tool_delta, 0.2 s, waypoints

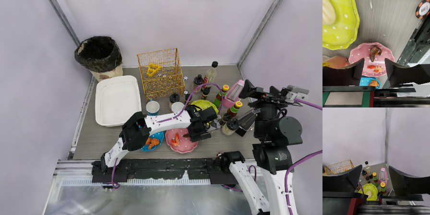R 353 427 337, 24 -27 93, 97 12 -22, 88. L 159 784 284, 31 95 6, 18 1 -98, 68. Camera 849, -2 86 51, 100 3 0

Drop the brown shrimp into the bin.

R500500500 L496503515500500500499
